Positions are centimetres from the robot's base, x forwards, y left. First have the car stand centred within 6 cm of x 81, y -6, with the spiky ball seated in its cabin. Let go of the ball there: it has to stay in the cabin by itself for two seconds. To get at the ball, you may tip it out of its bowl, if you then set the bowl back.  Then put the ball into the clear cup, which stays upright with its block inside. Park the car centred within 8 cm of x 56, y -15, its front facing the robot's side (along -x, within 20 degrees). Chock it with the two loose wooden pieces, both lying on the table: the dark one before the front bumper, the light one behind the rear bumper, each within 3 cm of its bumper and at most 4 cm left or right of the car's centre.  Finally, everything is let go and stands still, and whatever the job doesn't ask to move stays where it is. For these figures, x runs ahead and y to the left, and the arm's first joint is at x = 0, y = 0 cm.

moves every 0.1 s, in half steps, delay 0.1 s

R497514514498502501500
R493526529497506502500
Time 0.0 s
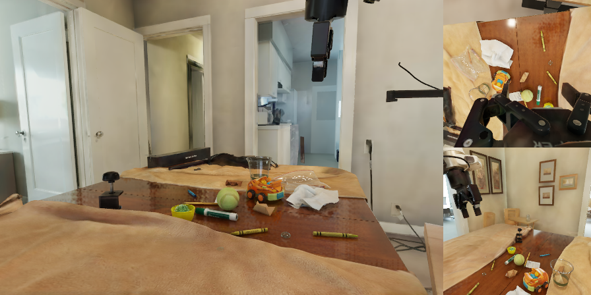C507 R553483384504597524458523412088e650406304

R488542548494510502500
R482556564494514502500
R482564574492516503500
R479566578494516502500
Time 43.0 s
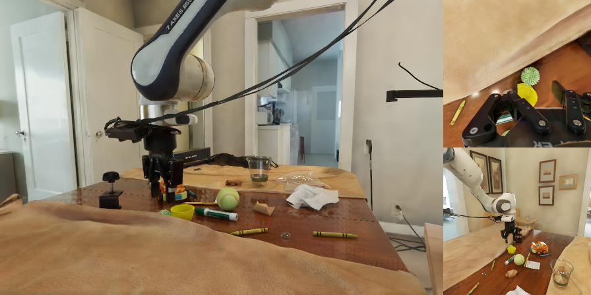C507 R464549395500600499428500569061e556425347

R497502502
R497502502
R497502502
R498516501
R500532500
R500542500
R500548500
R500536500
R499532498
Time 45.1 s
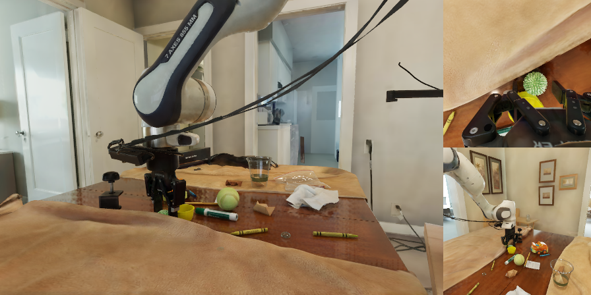C507 R465561395500600500428500570061e552430348

R492504495
R493504497
R493504500
R495504503
R496502505
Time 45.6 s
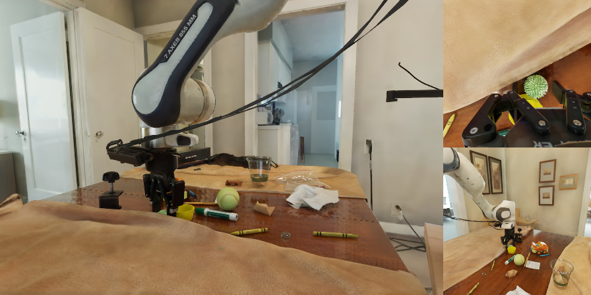C507 R464561395500600500428500569061e552430348

hold
hold
hold
hold
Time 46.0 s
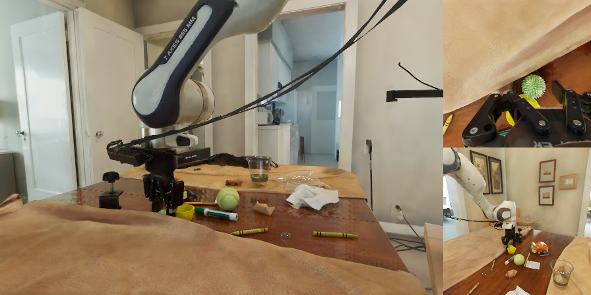C507 R463561395500600499428500570061e552431349

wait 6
R503500498500500500460
R503500498500500500460
R503500498500500500460
R503500498500500500460
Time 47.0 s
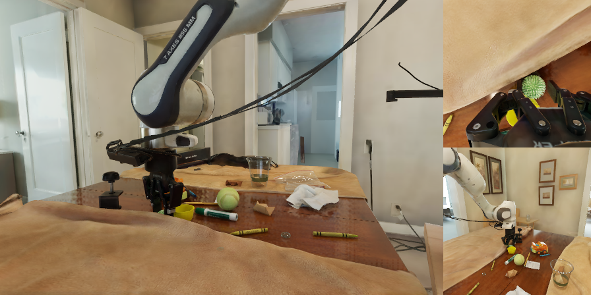C507 R463561395500600499428500570043e552431349

R503500498500500500462
R503500498500500500471
R503500498500500500471
R503500498500500500471
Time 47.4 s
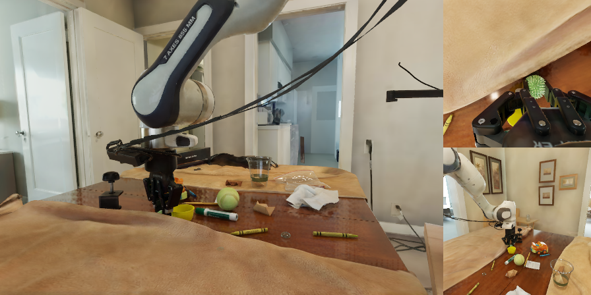C507 R463561395500600499428500570029e552431349

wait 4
R494480502
R483462504
R480434513500492500490
R478412524501482497490
R484406541501468497490
R492410558501458497490
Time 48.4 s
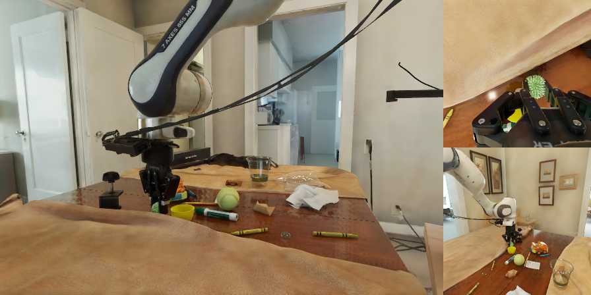C507 R461554396499600499424500565029e553429349

R499426575502454496490
R501440583502452496490
R499452587501450497490
R496462586501448497490
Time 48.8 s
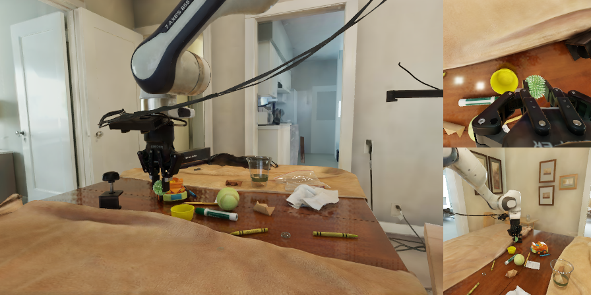C507 R461543407498600499410499543029e556427353

R494470590501448497490
R491478592502448496490
R489488596502448496490
R487494597502448496490
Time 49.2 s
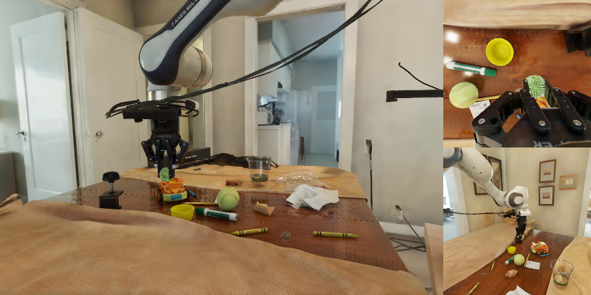C507 R462539417498600499402498521029e557428358

R488500599502448496490
R487500597502450496490
R487502575502464496490
R487502568502468496490
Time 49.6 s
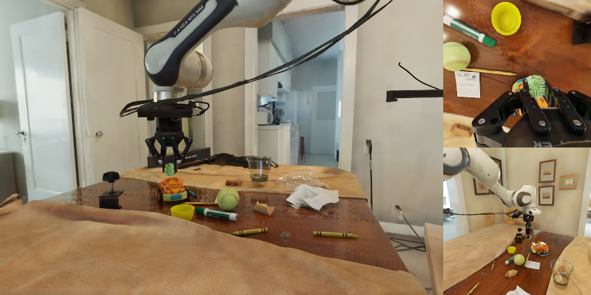C507 R462538431498600499400498493029e557434365

R487502561502472496490
R488500558502472496490
R490500554502476496490
R492500543502484496490
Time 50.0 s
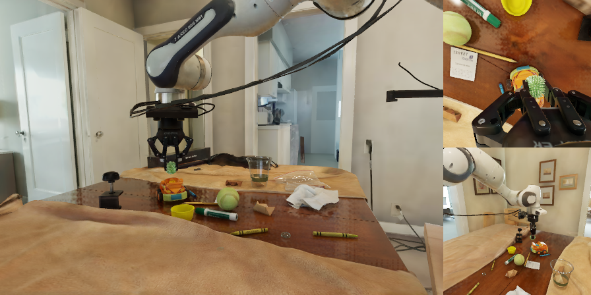C507 R461538436499600499402498480029e556438369

R494502538502488496490
R494502535502488496490
R496502534502488496490
R497502535502488496490
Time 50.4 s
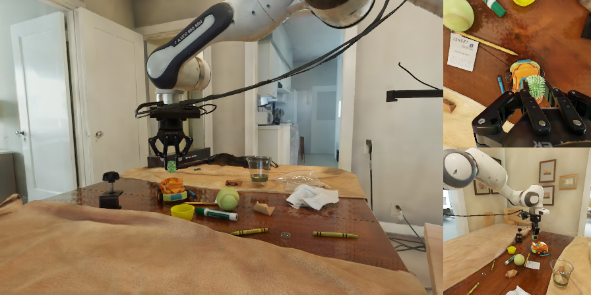C507 R461538440499600499404498473029e556442371

R498504537502488496490
R499504534502488496490
R498504530502492496490
R498502523
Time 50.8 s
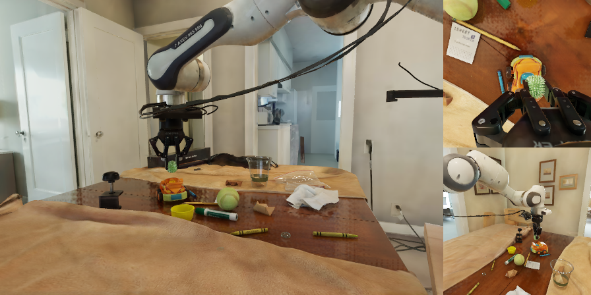C507 R460538442499600499406498467029e555445373

R500500519
R501500516
R501498516
R503498515
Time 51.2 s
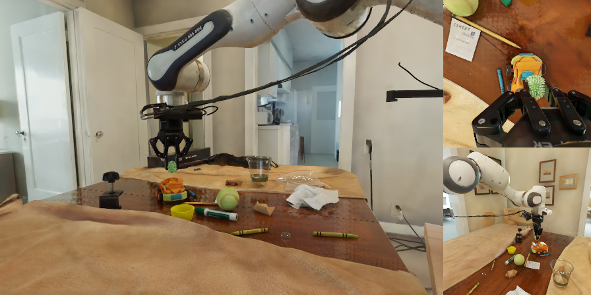C507 R460539443499600499406499466029e555446373

R500498514
R498498511
R496498505
R497498502
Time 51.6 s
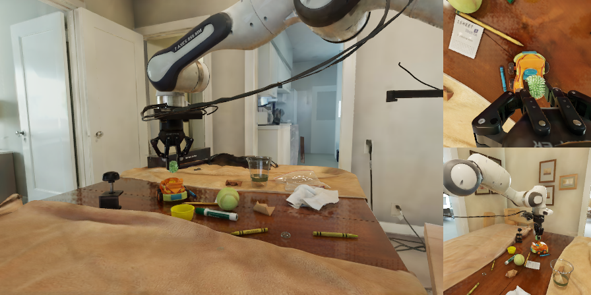C507 R461539445500600499406500465029e555448374

hold
hold
hold
hold
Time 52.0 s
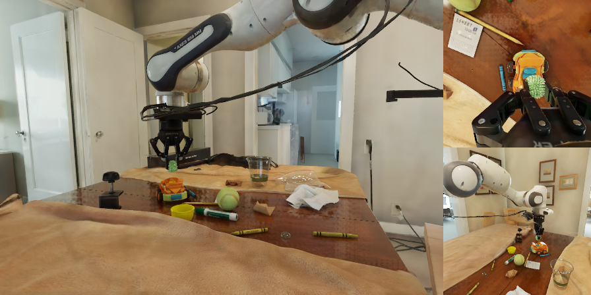C507 R460539445500600500406500465029e555449375

hold
R502512496
R503524498
R503528498500498500490
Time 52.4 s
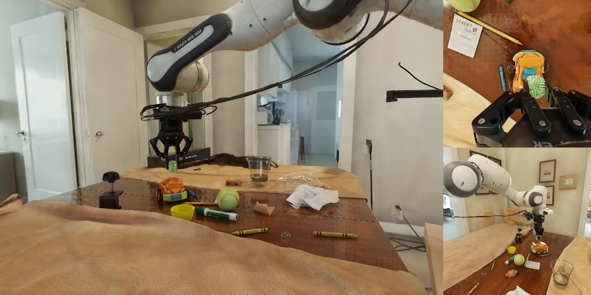C507 R460539445500600500406500466029e554449375

R502530499
R500528500
R498524501
R496522505
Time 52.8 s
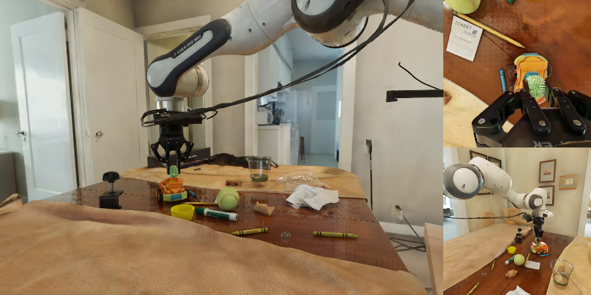C507 R461543444502600498406501466029e554450375

R496522505
R494522506
R494518506
R494512506
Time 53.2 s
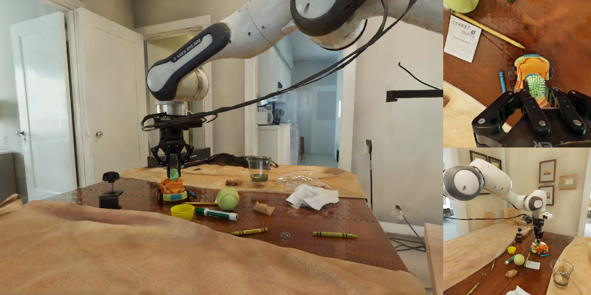C507 R461546444502600498406502466029e554451375

R494508506
R494504506
R498504504
hold
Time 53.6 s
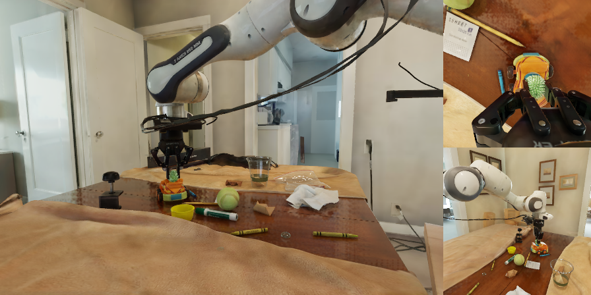C507 R460547445501600499406501466029e554452375

R503502498500498500540
R503500498498498501540
R505498497497498499540
R503496498497498499540
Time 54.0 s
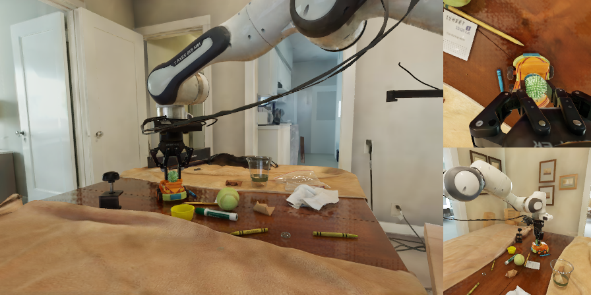C507 R460547445500600500406500465042e554452375

R503494498500498500540
R502494496500500500532
R502494496500500500523
R501496497500500500514
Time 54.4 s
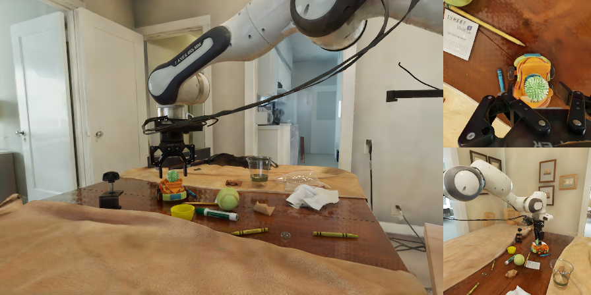C507 R461547445500600500406500465079e554452375

R501498497500500500505
hold
hold
hold
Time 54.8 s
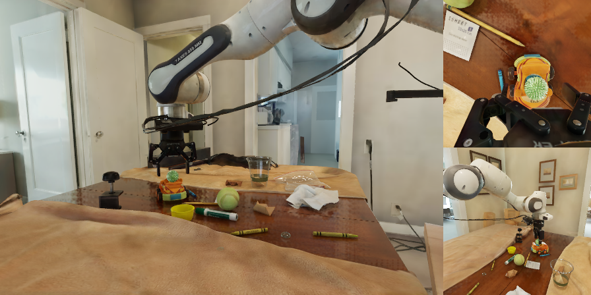C507 R461547445500600499406500465088e554451375

hold
hold
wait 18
R498500501500500500460
R498500501500500500460
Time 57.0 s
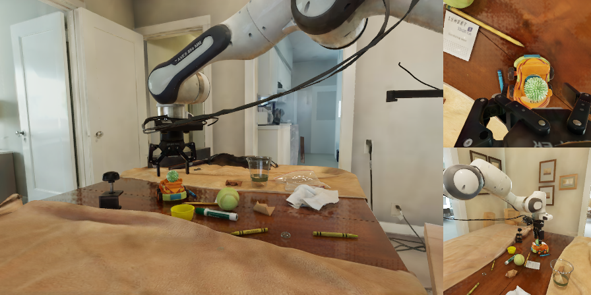C507 R461547445500600500407500465087e554451375

R498500501500500500460
R498500501500500500460
R498500501500500500460
R498500501500500500460
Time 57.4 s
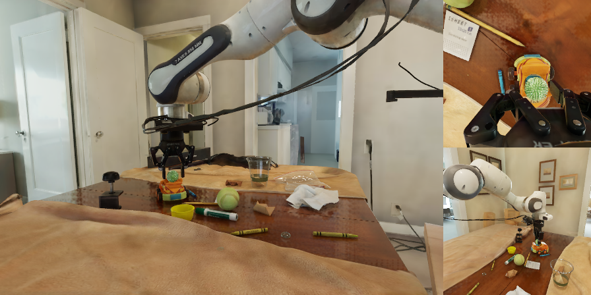C507 R461547445500600500407500465046e554451375

R498500501500500500460
R498500501500500500464
R498500501500500500471
R498500501500500500471
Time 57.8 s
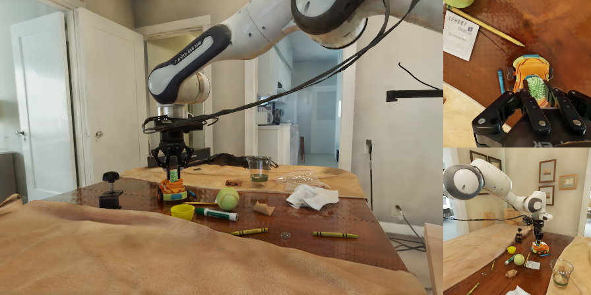C507 R461547445500600500407500464029e554451375

R498500501500500500471
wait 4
R503474501
R506446501
R533424510499494498490
R562412514496488498490
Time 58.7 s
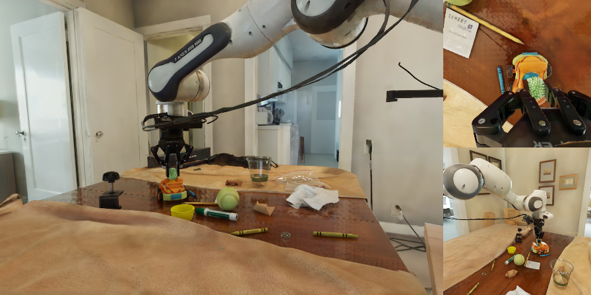C507 R460544446499600501407500464029e555449375

R589422519496486498490
R606440516495486496490
R590464503495490496490
R591476500495488496490
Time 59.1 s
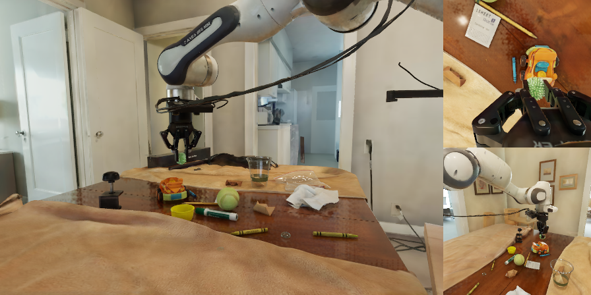C507 R470532453500600501409500459029e560440375

R590482499496488498490
R597482506497486499490
R603482511498486501490
R607482514498484501490
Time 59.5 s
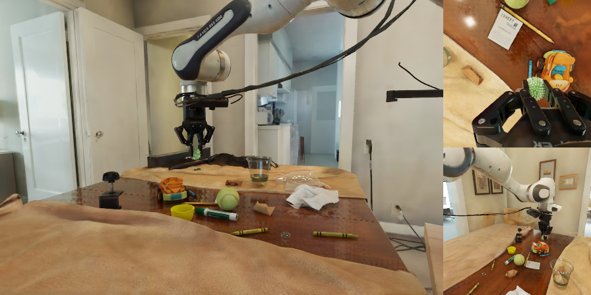C507 R480530455501600500411501454029e565434376

R609482513498484501490
R605484510499484503490
R604488509501484502490
R601490508501484502490
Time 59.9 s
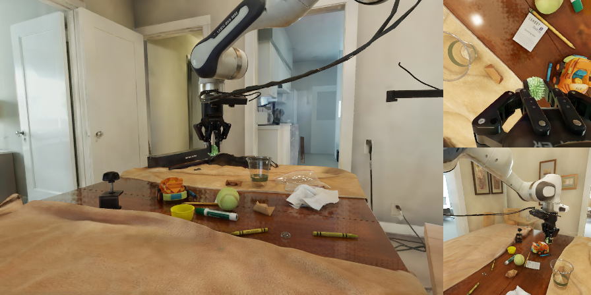C507 R496528462501600499415500448029e572426376

R600490506501484502490
R598492508501484502490
R598492510501484502490
R598494510501484502490
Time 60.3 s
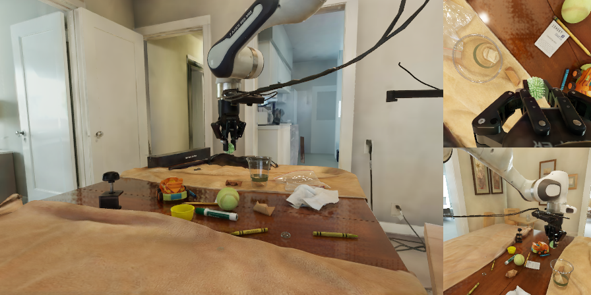C507 R509527465501600499418501443029e578422376

R593494511501484502490
R568496501501488502490
R558498498502488503490
R550500496502490503490
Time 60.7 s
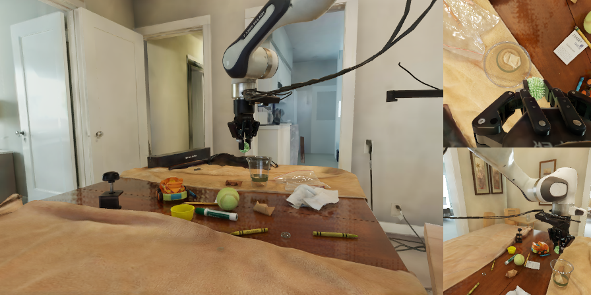C507 R523527470502600499422500438029e583419377

R546500497502490503490
R543500496501490502490
R536500496501492502490
R530500495502492503490
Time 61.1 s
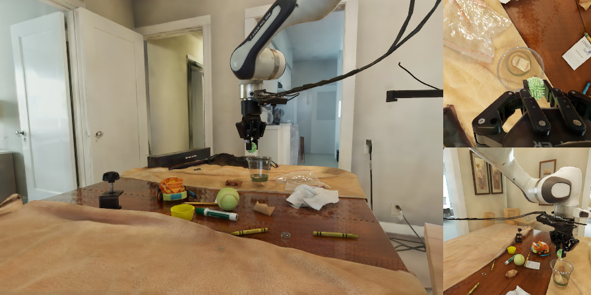C507 R528527471502600499424500436029e585418377

R524502494502494503490
R522502493502494503490
R522502493502494503490
R522500493502494503490
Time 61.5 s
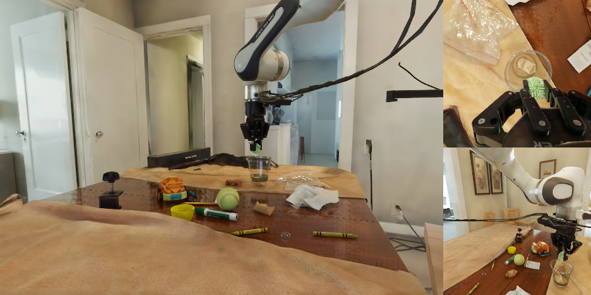C507 R532529473502600499425500434029e586417377

R519500492502494503490
R512498490
R507496488
R503494486
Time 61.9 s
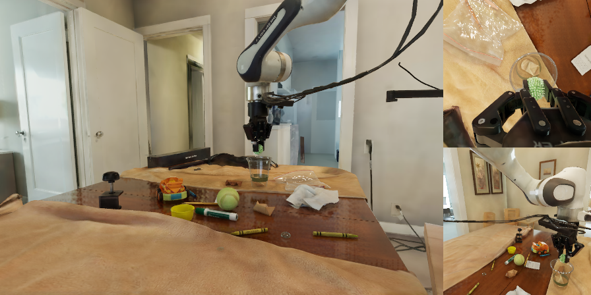C507 R534529473502600499426501433029e587417377

R503494486
R503494486
R502496489
R500498493
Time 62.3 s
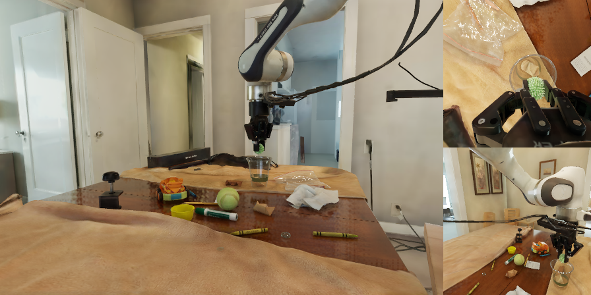C507 R534529472501600500426501432029e588416376

hold
hold
R498502504
R498502504
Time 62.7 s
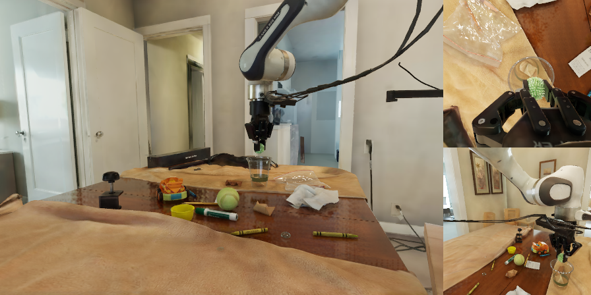C507 R534528471500600500427500432029e589415376

R498502504
R498502504
R498502504
R498502504
R498502504
R498502504
R498520504
R496538505
R496554505
R498562504
R499558503
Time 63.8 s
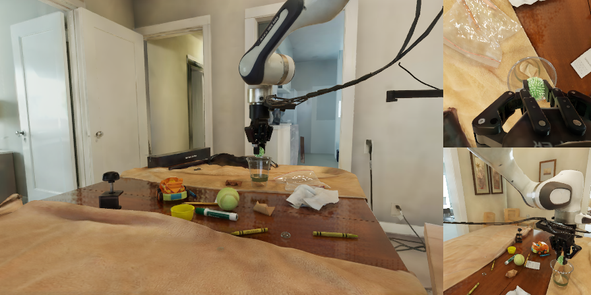C507 R534532472500600500427500432029e588417377

R501540502
R500532500
R500524500
R500522500
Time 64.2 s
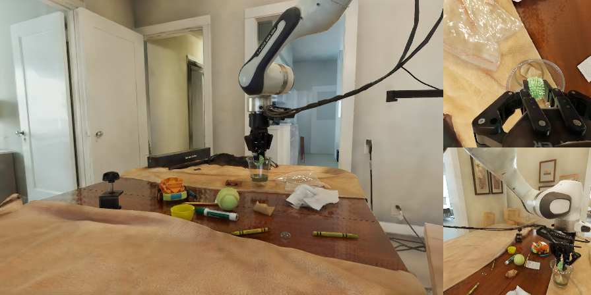C507 R534539472500600500427500432029e586419379

R500522500
R501522497
R501522497
R501524497
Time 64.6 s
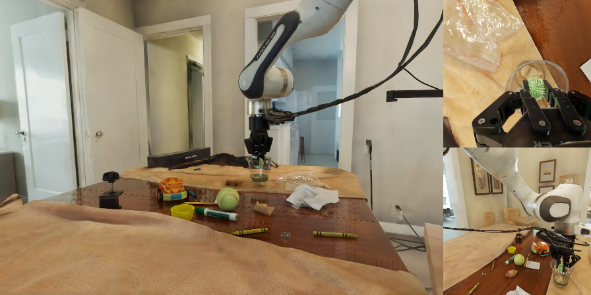C507 R534542472500600500427500432029e586420380

R501520497
R501514497
R501508497
R501504497
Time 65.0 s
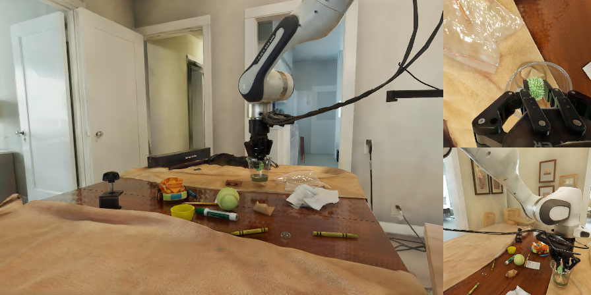C507 R534544472501600500427500432029e585421381

R501504497
R501504497498502501518
R501504497498502501518
R501502497500500500518
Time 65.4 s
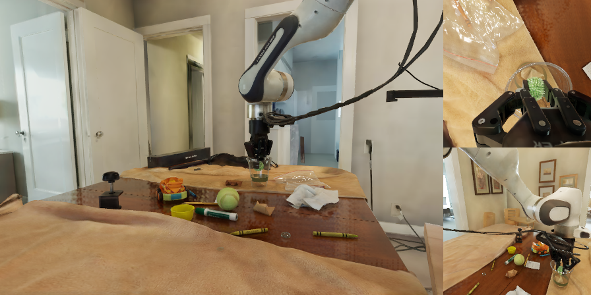C507 R534545472500600500427500432032e585421381

R500502500500500500511
hold
hold
hold
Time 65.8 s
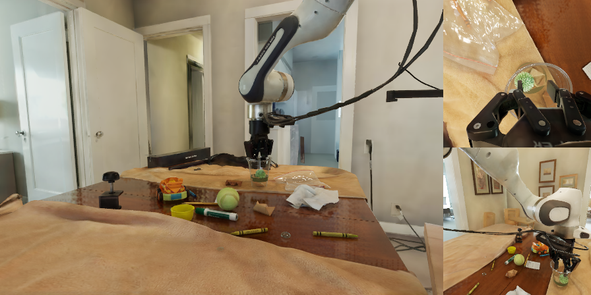C507 R534545472500600500426500432047e585421381

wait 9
R500482500
R500464500
R500434500
R502410499
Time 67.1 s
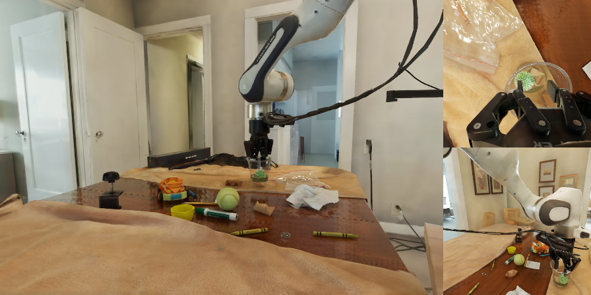C507 R534544472500600500426500432047e586421381

R484404498496490498506
R469408496495482496506
R447436499495476496500
R433464503497474495500
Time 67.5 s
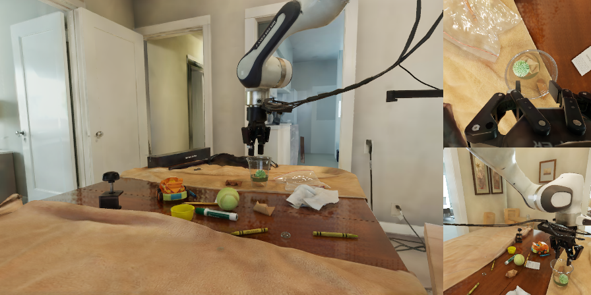C507 R530532473498600501430499429053e587418379

R427492509498474494500
R424510516497472492500
R429532520497472492500
R436542523497474492500
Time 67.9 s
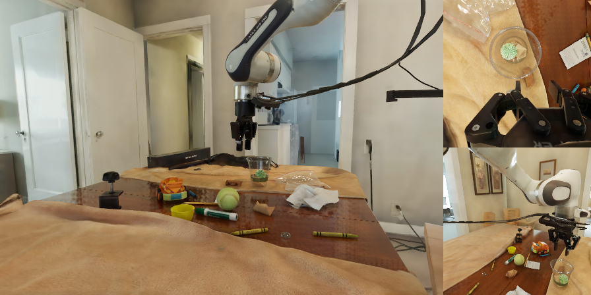C507 R519529473497600500440498420053e584421380

R458536520499480491500
R473538518499482491500
R483534514499484491500
R486532512500486493500
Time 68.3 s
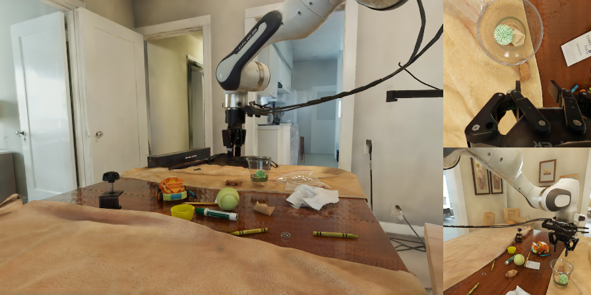C507 R511536475497600500448498414053e579428384

R489528509500486493500
R494524509500488493500
R497520509500490493500
R497516509501492494500
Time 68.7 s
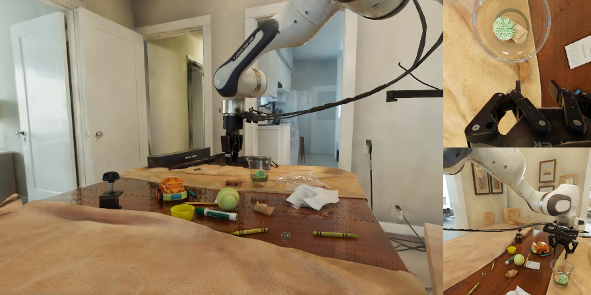C507 R510541475498600499454498411053e578432386

R498516508501492494500
R498516508501492494500
R498514508504492495500
R499510510504494495500
